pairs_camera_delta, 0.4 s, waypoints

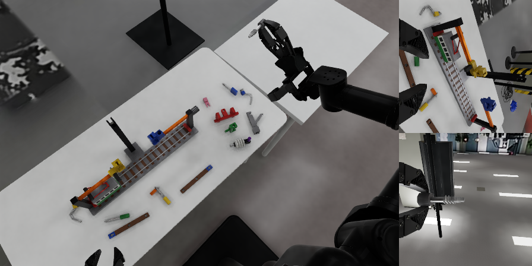R 207 -340 778, -65 -72 -23, 32 1 -95, 21. L -265 343 706, -11 -54 84, 99 -12 5, 38. Camera 1053, 0 -39 -92

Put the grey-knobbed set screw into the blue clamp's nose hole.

R: position x=-64 y=+80 z=+77 rotation rx=+15.4 ry=+19.0 rz=-11.0 grip=-21 | L: position x=+0 y=+0 z=+0 grip=+1
